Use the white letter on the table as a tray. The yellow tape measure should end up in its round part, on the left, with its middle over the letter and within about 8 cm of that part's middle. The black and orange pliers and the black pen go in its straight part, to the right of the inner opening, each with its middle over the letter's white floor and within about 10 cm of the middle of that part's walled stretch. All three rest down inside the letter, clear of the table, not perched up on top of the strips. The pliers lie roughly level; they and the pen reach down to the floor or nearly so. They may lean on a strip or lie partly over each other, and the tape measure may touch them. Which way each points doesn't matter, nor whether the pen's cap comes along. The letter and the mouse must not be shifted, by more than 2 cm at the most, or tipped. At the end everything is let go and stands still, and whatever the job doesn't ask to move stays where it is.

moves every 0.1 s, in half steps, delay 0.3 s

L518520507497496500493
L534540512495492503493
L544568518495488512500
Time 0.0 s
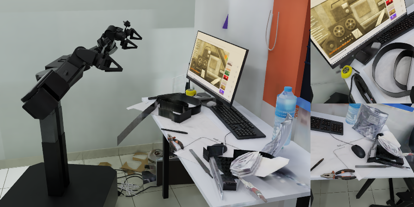C521 R465596606593535492504469405099e387607548 L478594750593534488477532408100e415608823

L549568522495486509500
L550566521494486508500
L531546515496492507500
L531546513498492509500e507496498
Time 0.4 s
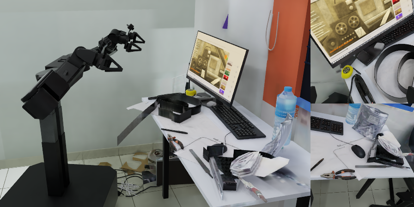C521 R465596606593535492504469405099e387607548 L484600752594533492482529406092e416609823

L542550519495488506500e512498495
L549562522494486508500
L531540515495492506500
L534548510498494509500
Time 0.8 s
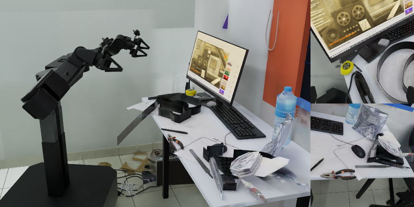C521 R465596606593535492504469405099e387607548 L492609755594535497487525404092e418610823

L542548512495490503500
L551570516494488511500
L532550508498494509500
L534542512495490506500
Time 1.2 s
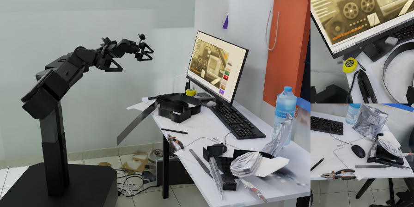C521 R465596606593535492504469405099e387607548 L499616760593536502494521402092e420611822

L543550514493488505500
L553570515495488509500
L532552508496492507500
L532546511495492506500
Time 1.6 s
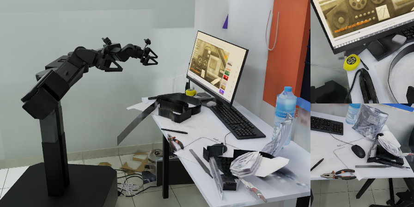C521 R465596606593535492504469405099e387607548 L506624763592538507501518402092e424613820

L541550513493492505500
L550566518492488509500
L534538512495490506500
L535532511495490503500
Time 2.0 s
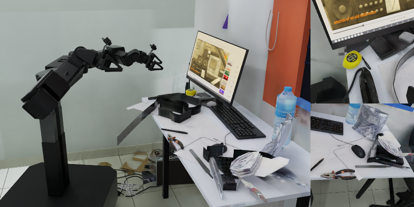C521 R465596606593535492504469405099e387607548 L513634765591540511506515401092e429617819

L543540514493490502500
L550562518492486506500
L533540514496490505500
L535534511495492503500
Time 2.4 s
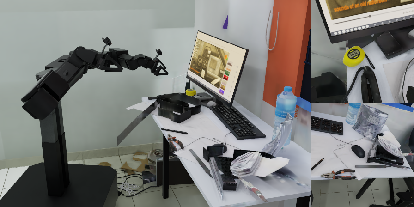C521 R465596606593535492504469405099e387607548 L521642768589543516512511401092e434620816

L544538516493490502500
L553558518491486505500
L534542510493490505500
L535534514495490503500
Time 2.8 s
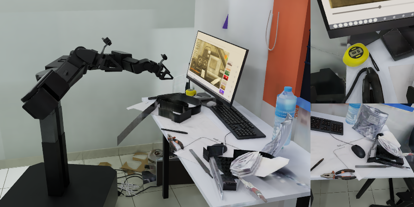C521 R465596606593535492504469405099e387607548 L528651771587546520518508402092e438625814

L543534517493490502500
L546548517493488505500
L534542512496490505500
L530528511495492503500
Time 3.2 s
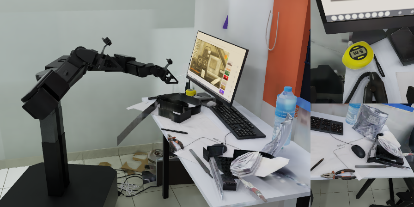C521 R465596606593535492504469405099e387607548 L535659774584548524524505403092e442630811

L528520510493492502500
L525518508496492502500
L520518504496494502500
L516514500
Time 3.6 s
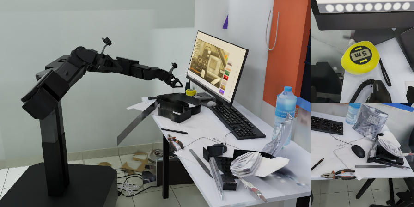C521 R465596606593535492504469405099e387607548 L542665777582551527530503405092e446634807

L513514503
L513514503497498503500
L513514500496496502500
L514512499
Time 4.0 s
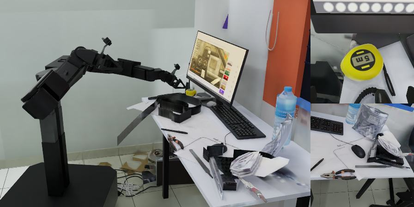C521 R465596606593535492504469405099e387607548 L545668778581551529533502405092e448635805

L509508495
L504506498
L501502496
L501502496
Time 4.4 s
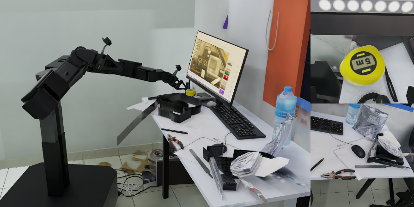C521 R465596606593535492504469405099e387607548 L547670779580552529534501406092e449636804

L502502494
L501502496
L501502496
hold
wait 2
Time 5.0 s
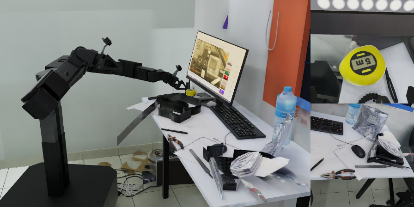C521 R465596606593535492504469405099e387607548 L548670779580552529534501406092e449637804

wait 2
L522514505
L539526509
L541534516500496503500
L527526517
L523516519
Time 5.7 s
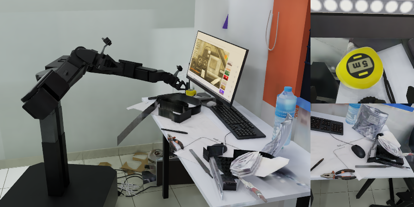C521 R465596606593535492504469405099e387607548 L550671779581552528533500406092e450637803

L521512512
L519512508
L516510506
L514508509
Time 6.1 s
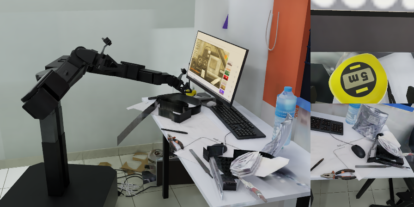C521 R465596606593535492504469405099e387607548 L556676781580553529534501406092e453639799

L512506510
L512506507
L513506503
L509502502
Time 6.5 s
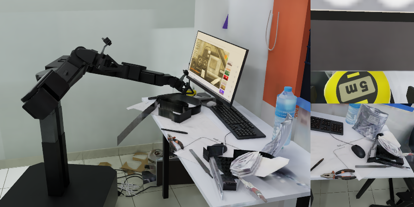C521 R465596606593535492504469405099e387607548 L559679782580553529534501406092e455640797

L506498502
L503494503
L502494501
L501494498
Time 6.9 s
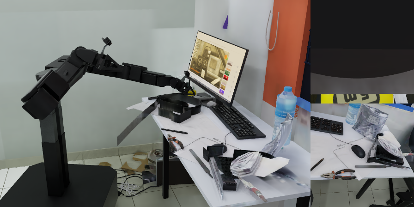C521 R465596606593535492504469405099e387607548 L561680782579553530534501406092e456641796

L501494498
L501494498
L501496498
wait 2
L501498498500500500460
L500498500500500500460
L501498498500500500460
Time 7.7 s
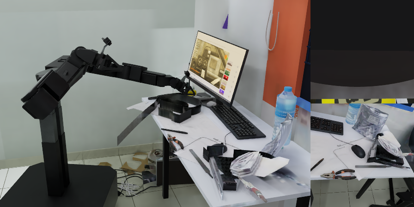C521 R465596606593535492504469405099e387607548 L561680783579553530535501406092e456641796

L500498500500500500460
L500498500500500500460
L500498500500500500460
hold
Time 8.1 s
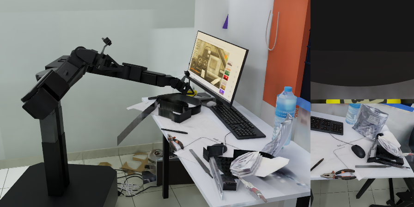C521 R465596606593535492504469405099e387607548 L561680783579553530535501406071e456641796

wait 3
L498472499
L494446498
L479428488
L461430488
L453456469502502501490
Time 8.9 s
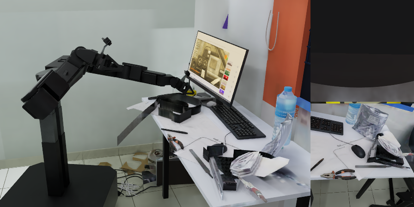C521 R465596606593535492504469405099e387607548 L561679782578555530536500407071e456640796

L456472443502502504490
L468476432503506503490
L475476420501506506490
L475480420498502512490
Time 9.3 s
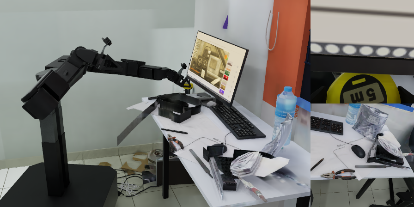C521 R465596606593535492504469405099e387607548 L553668780577556532539500408071e454634799

L479476415498504512490
L489476413499502514490
L496482417498498519490
L504484423499498517490
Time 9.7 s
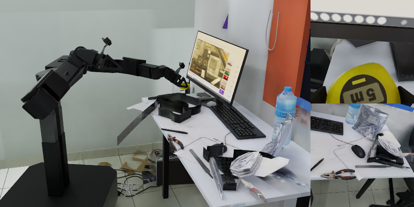C521 R465596606593535492504469405099e387607548 L548664767572562531540500408071e458630795

L508488431498494522490
L508494447498490524490
L514490455500492518490
L510494475501494508490
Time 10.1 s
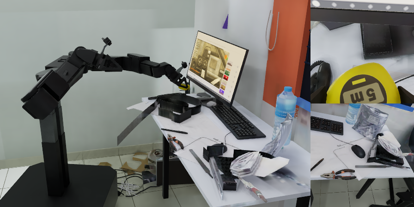C521 R465596606593535492504469405099e387607548 L546660750562573529540502408071e467622784

L509500486501494508490
L503506484500494513490
L508496484501494508490
L508492475501498506490
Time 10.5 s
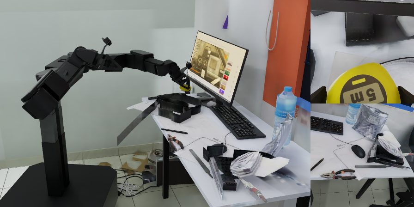C521 R465596606593535492504469405099e387607548 L547659740552580529542505409071e472615773

L506498484501496506490
L505502494502496507490
L505502494501496506490
L505498491501496506490
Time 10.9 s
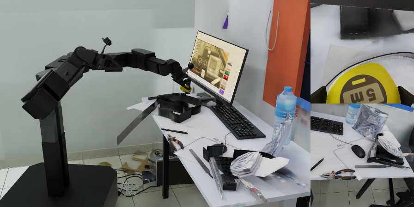C521 R465596606593535492504469405099e387607548 L548658735546584529544506410071e474612768

L503498490501498506490
L504498495
Le500486490
L501504506e499488494
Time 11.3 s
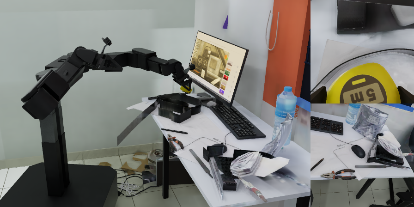C521 R465596606593535492504469405099e387607548 L548658733542586529545508411071e475610764

L505496509505498497490
L503498505
L502500504
L502504501
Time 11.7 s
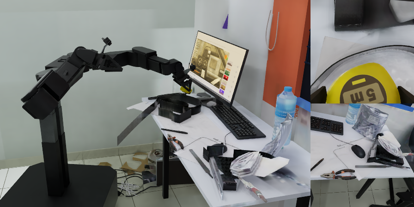C521 R465596606593535492504469405099e387607548 L548659732540587528545508411071e476609763

hold
hold
hold
hold
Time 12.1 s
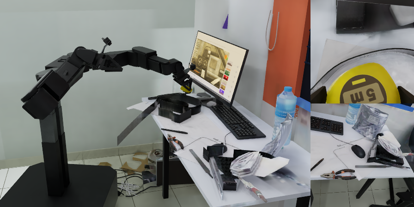C521 R465596606593535492504469405099e387607548 L548658733541586529545508411071e476608763

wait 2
L499530502
L499552502
L493568499
L493546499
L498524499
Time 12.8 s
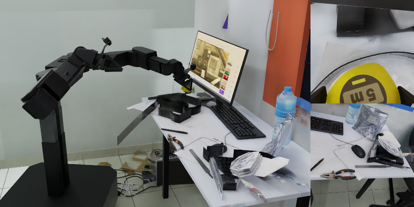C521 R465596606593535492504469405099e387607548 L549660733543585530546509411071e476610762

L504512498
L501522498
L497530500
L498522499
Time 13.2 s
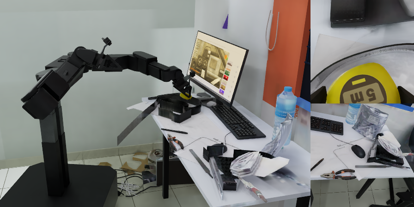C521 R465596606593535492504469405099e387607548 L548669733541586530545510411071e476616763

L500514497
L503510497
L501512498
L500514497
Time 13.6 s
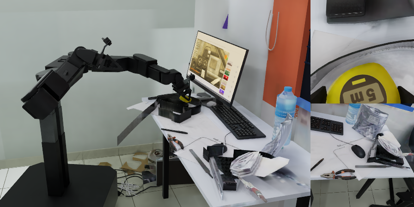C521 R465596606593535492504469405099e387607548 L548674733540586531545510411071e476620763

L500510497
L501502498
hold
hold
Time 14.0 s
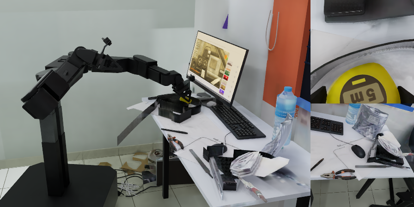C521 R465596606593535492504469405099e387607548 L548676734540586531546510412071e476621763

hold
hold
hold
hold
hold
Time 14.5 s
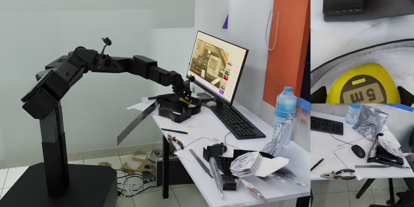C521 R465596606593535492504469405099e387607548 L548676733541586530546509412071e476622763

hold
R512514502495492503469 L500502500502500501515
R523526501490486510469 L500502500502500501515
R538550492486482520481 L500502500502500501514
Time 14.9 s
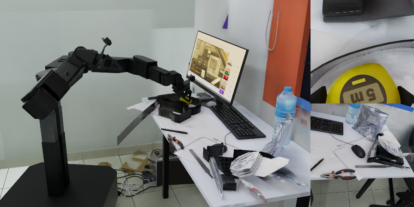C521 R465596606593535492504469405099e387607548 L548676733541586530546509412071e476622763

R547556490483478520500
R553566486484480523500 L494482495
R554566485484480523500 L489460491
R549558488486480520500 L486432489
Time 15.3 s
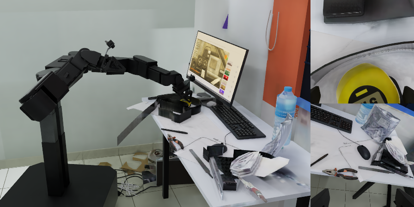C521 R470601609592539502519458411066e385609547 L548676733541586530546509412084e476621763

R543550489489484520500 L484418484
R539546493490486518500 L482424488
R543546499489484517500 L474436507501506498500
R543550499487482515500 L464444525501508498500
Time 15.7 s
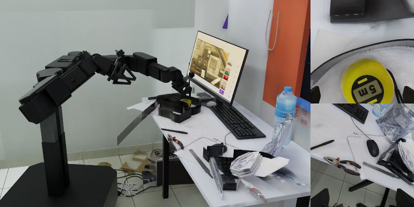C521 R478612608586551510539450423066e386610547 L546668732540586530547509412084e476616763

R541544495489484514500 L461450541500506500500
R539544493489486517500 L460462552500508500500
R541546495487484515500 L455472554500512497500
R541546497487484515500 L452482559500510500500
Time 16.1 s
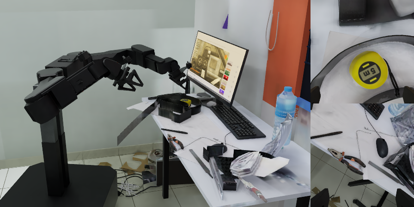C521 R484619608579560516554447434066e391610548 L542655732543586529544508410084e473605767

R542548496487486515500 L452480561500510500500e450474576
R542546496487484515500 L454472556500512497500e446470572
R541548497487484515500 L456470560501512496500
R542548496489486514500 L455478561500510497500
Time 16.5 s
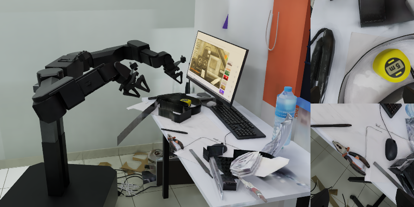C521 R490626608571568519566446448066e399609549 L534649743545586525539507408084e466601781

R539550496487484515500 L450484560500510500500
R539550496487484515500 L452480559501510498500
R541548497487484515500 L453478560500510497500
R539548496486484514500 L452480559498510499500
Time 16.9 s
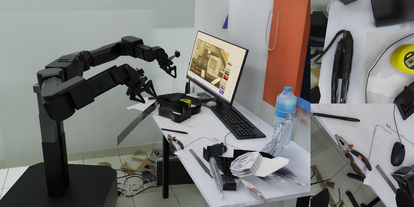C521 R497633609562576521577447463066e407609552 L527644754549584522532505406084e456598794

R538548498486486514500 L452480559498508499500
R541556497485482519500 L468486536e450488532
R548566498481476520500 L484498513e480486509
R552570499481476520500 L491506498
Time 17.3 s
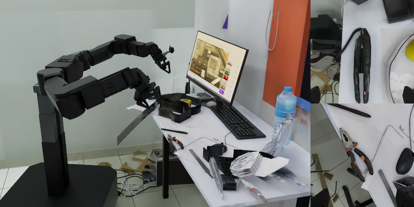C521 R503641609552583521585451480066e418608556 L519639765552584517526504403085e444597805

R550568500481478520500 L495504493
R532548495489490514500e549498538 L495504493
R526542500493492512500e542498534 L494504495
R520542491485486511500 L495502496
